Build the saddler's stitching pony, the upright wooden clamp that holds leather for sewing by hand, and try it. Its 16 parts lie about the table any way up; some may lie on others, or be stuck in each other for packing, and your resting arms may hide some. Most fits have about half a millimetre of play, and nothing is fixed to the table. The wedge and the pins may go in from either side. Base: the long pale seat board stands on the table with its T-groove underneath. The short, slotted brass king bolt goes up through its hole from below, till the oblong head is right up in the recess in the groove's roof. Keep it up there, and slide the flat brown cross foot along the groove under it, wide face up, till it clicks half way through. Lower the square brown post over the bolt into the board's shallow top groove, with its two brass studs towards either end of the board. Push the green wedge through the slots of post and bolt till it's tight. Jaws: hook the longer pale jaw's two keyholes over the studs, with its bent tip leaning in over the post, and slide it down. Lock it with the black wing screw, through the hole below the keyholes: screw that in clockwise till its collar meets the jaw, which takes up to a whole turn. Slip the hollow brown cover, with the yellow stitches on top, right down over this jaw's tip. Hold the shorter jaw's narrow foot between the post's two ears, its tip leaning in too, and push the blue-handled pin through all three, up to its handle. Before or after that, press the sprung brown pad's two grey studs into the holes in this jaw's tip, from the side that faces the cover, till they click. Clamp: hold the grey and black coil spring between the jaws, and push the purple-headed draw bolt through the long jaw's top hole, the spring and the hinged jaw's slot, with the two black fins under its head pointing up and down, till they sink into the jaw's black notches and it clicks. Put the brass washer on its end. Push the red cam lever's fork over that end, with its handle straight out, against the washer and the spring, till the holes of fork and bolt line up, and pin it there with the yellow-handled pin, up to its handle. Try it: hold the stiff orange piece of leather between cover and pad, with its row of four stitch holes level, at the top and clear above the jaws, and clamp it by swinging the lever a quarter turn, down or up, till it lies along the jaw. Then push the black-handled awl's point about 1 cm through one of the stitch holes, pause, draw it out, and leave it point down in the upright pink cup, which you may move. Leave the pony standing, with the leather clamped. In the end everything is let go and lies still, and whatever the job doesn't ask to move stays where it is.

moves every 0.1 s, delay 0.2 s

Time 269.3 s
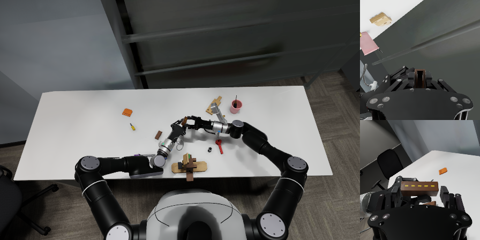C565 R502745359402505521480451415063e611707288 L501749363549506587576545454017e408696284

R494501502
R493501502
R494500501
R497500501500500500460
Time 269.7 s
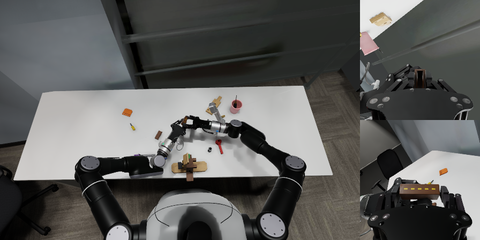C565 R500745360402505521479451415063e610707289 L501749363549506587576545454017e408696284

R499500500500500500460
R500500500500500500460
R501500500500500500460
R501500500500500500460
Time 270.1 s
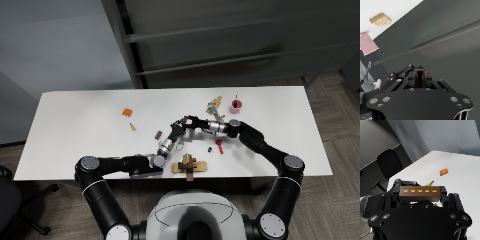C565 R499745360402505521480451415058e609707289 L501749363549506587576545454017e408696284

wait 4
L500500500500501499514
L500500500500501500512
L499500500500500500510
hold
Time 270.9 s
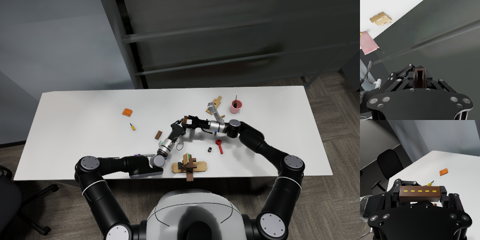C565 R500745360402505521479451415058e609707289 L502749363549506587576545454027e408696284

hold
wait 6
L493499487
L485499474
L484500476
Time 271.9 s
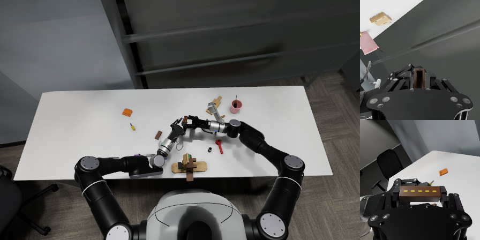C565 R500745360402505521479451415058e609707289 L501748361549506587576545454027e407696282

R500487492502498498490 L482497485496497500500
R500474485504496495490 L478493490493494499500
R501474486504496495490 L481491492494495498500e481497480
R501476482505495494490 L483493494492494498500e483500481
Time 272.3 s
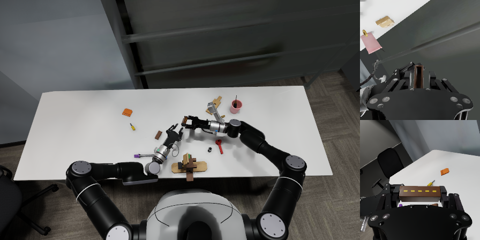C565 R500740358402507519480454414058e612704288 L493748353546510588579542454027e400694277

R501476477506494491490 L482494496490492498500
R501474476507494491490 L484492496491493498500
R501476473507494492490 L484491497492493498500
R502479470507493492490 L484492496491493498500
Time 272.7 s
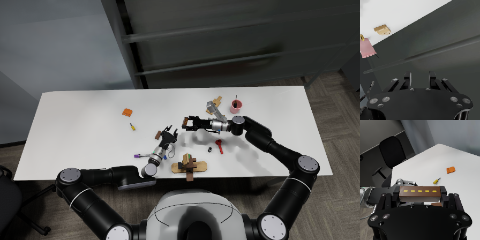C565 R500730348402518511483464408058e619695285 L485746350537522590584533458027e394692269

R502479468507493491490 L484492496491493498500
R501487481504496495490e509494491 L490493498495496498500
R501491479505496495490e508497490 L490494498495495498500
R502492470506495492490 L487497495492493499500
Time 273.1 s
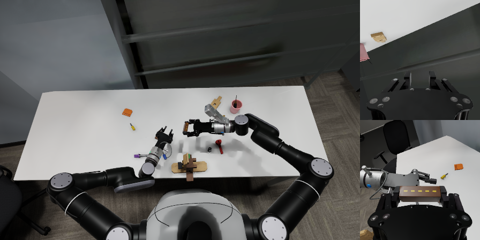C565 R501723338404527506487473405058e624689281 L480745348530532590589525462027e391689265

R501487465507494492490 L486494494491493498500
R501490464508493491490 L485495494490492498500
R502496463508493490490 L484496494490491498500
R502497469507494492490 L488495495492493498500
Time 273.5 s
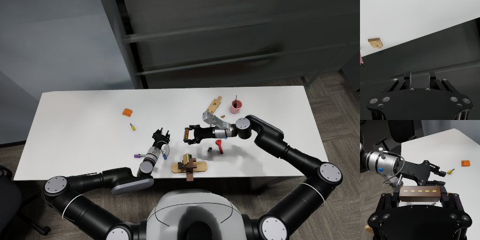C565 R502721326407537501492482402058e627686277 L474745345522543587593518468027e389687262

R502503469508493491490 L487497493490492498500
R502509467509491488490 L484500490487490497500
R501506478505494492490 L491497494493494498500e497501495
R501508482505495494490e501502499 L492498495493494498500
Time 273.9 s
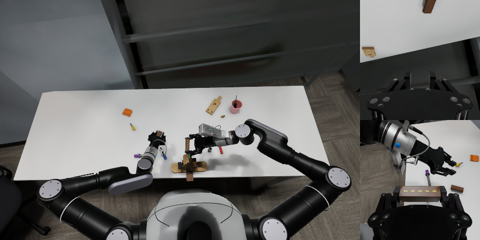C565 R503722313413550497500495400058e629683274 L469745341513557581597510477027e388686260

R502514481506494492490e501503499 L489505489487491498500
R500516483503495495490 L488505488486489497500
R499517492 L491505489486489497500
R500512497 L493508490486489497500
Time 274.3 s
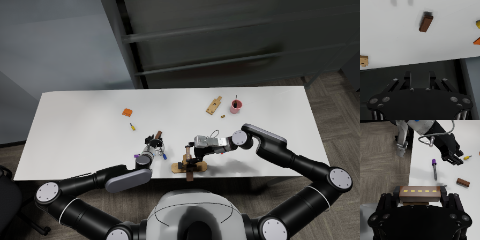C565 R504727307418557495507501400058e629683273 L464748336505572570600502490027e388685260

R500505498 L494509491487489498500
L497512491486489498500
L499513491486489497500
L502515491486489497500
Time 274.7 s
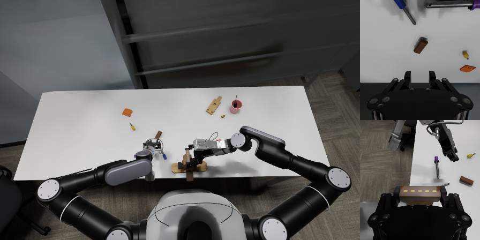C565 R504729307418557494507501400058e629684274 L462753330498585553600498507027e390683264

L503518490485489497500e512490518
L507520491485489497500e516488521
L507521494486489498500
L510523494486489498500
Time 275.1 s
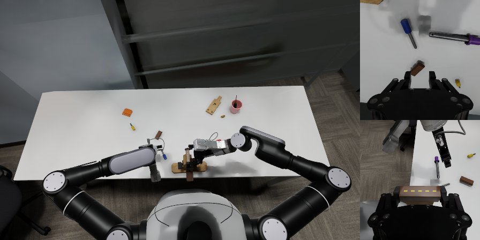C565 R504729306418557494508501400058e629684274 L464761326496595532597495524027e395683271

L512526492485489498500
L514525494486490497500e522494522
L514522496488492498500e522490520
L508516500492494500500
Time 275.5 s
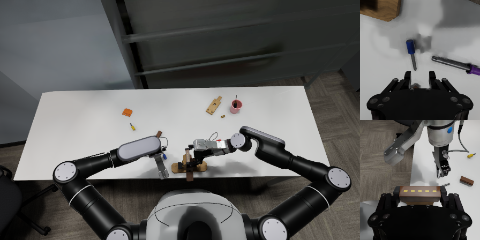C565 R504729306418557494508501400058e629684274 L469771322498599511592498539027e401682278

L505508501496497500500
L503509500498498500500e509492507
L504510500498498500500e510489507
L501509501
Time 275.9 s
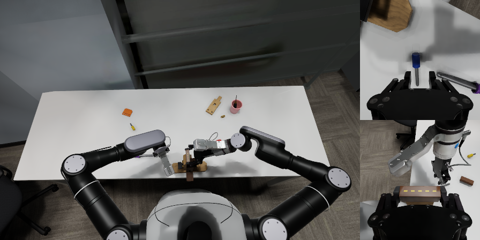C565 R504729306418557494508501400058e629684274 L472775322499600505590499544027e406681283

L502507502499499500500
L502507501
L502508500498499500500e508493505
L502508499e510491506
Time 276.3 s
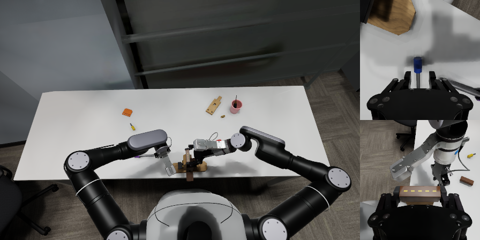C565 R504729306418557494508501400058e629684274 L473779321499600503589500545027e409678285

L501506502
L501503501
hold
hold
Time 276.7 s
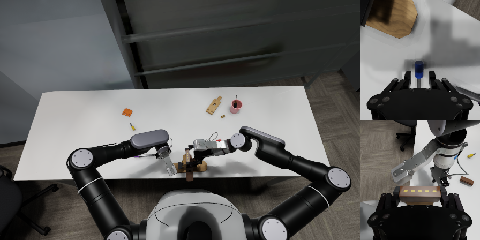C565 R504729306418557494508501400058e629684273 L473781321498600502589501546027e411677286

hold
R499501499500500503490
R499503499500499505490
R500506499
R501506500
R501505501
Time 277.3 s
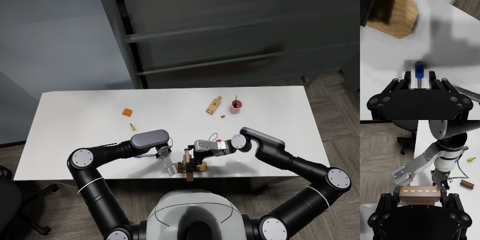C565 R503730306416554493509501400058e630685273 L473781321498600502589501546027e411678286

R501505501
R501506501
R501507501
R500506500
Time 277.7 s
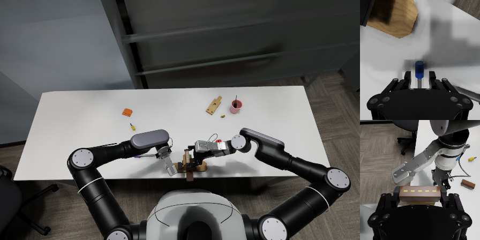C565 R504732306416554494508501400058e630686273 L473781322498600502589501546027e411678286

R500506500
R500505500
R500505500
R500505500
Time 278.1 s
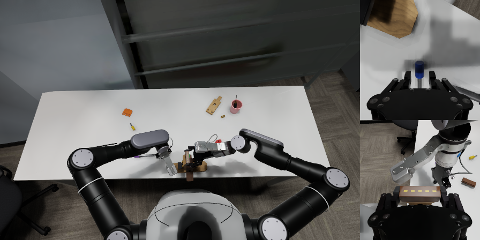C565 R503734306416554494508501400058e629686273 L473781322498600502589501546027e411678286

R501506500
R501508500
R502510499
R500500500500500500490
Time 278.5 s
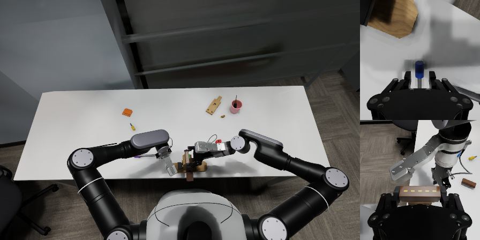C565 R503734306415552494509502400058e629687273 L473781322498600502589501546027e411678286

R500500500
hold
hold
R501502499
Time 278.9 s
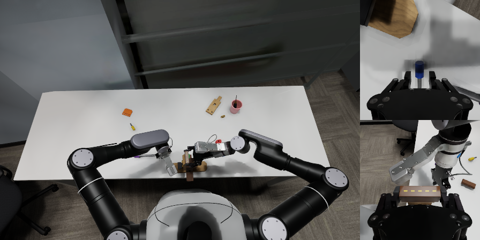C565 R503734306415552494509502400058e629687273 L473781322498600502589501546027e411678286

R503502499498501498490
R503504499
R502505500
R501505500500500500490
R500506500
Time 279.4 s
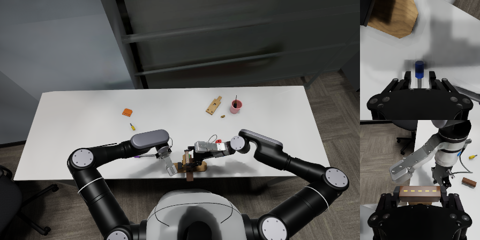C565 R503735306415553494508501400058e629687273 L473781322498600502589501546027e411678286

R500507500
R501508500499499499490
R502508500
R502508500
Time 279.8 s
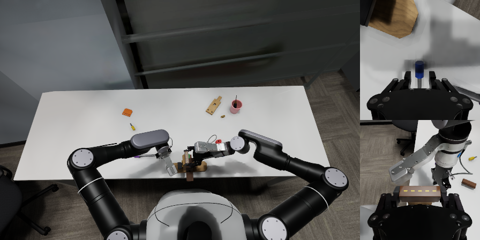C565 R503735306415552493509502400058e629687273 L473781322498600502589501546027e411678286

R503508499
R503508499
R503508499
R503507499
R503507499
R503507499
R503508499
R504509499
R505509498
R505510498
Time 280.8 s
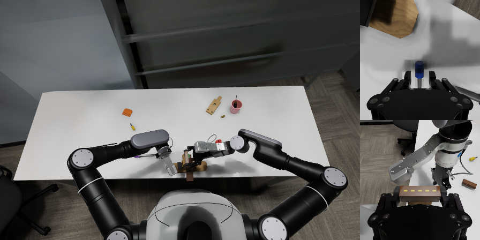C565 R503735307415552493509502400058e629687274 L473781322498600502589501546027e411678286

R504510498
R504509498
R504509498
R504509498
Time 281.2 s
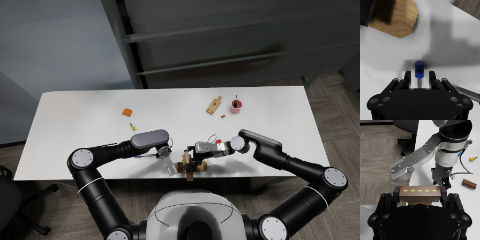C565 R503735307415552493509502400058e629687273 L473781322498600502589501546027e411678286

R504509498
R504509498
R504509498
R504509498
R504509498498501498514
R504509498498501498509
R504509498498500498508
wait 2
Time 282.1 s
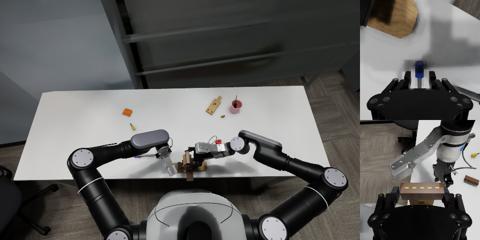C565 R504738306416553493509500400065e629687273 L473781322498600502589501546027e411678286

hold
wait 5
R511485501
R522471501
R529471508504498496500
